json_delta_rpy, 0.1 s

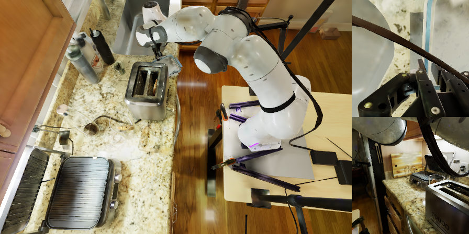R 560 -478 25, -1 0 -100, -51 86 1, 16. Camera 380 305 859, 3 -40 -91, -100 -8 0

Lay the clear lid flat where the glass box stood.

{}
